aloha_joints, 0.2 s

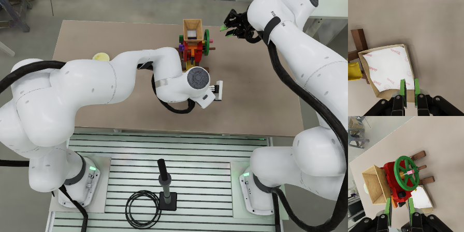R joints 2 -22 9 -133 45 130 11, 502 -204 272, 28 55 -78, -27 -74 -62, 30. L joints -80 7 19 -125 26 138 8, 324 -77 72, 34 2 -94, -94 -5 -34, 18. Camera -204 -17 1076, 38 0 -92, 4 -100 1
[-1.397, 0.114, 0.328, -2.189, 0.446, 2.412, 0.148, 0.21, 0.032, -0.376, 0.158, -2.324, 0.782, 2.265, 0.190, 0.34]

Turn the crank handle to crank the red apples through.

[-1.397, 0.114, 0.328, -2.189, 0.446, 2.412, 0.148, 0.20, 0.072, -0.306, 0.042, -2.355, 0.987, 2.245, -0.123, 0.34]
